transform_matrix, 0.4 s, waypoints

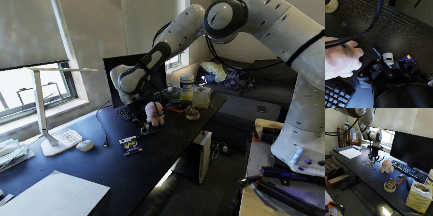R 632 92 56, -31 -12 -94, -37 93 0, 35. Camera 163 628 507, 50 -75 -43, -85 -53 -5
matrix: -0.876 -0.367 -0.313 0.632 -0.348 0.930 -0.119 0.092 0.335 0.005 -0.942 0.056; gripper: 0.035

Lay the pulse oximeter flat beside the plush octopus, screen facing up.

matrix: -0.911 -0.412 0.000 0.563 -0.412 0.911 0.017 0.056 -0.007 0.015 -1.000 0.064; gripper: 0.000
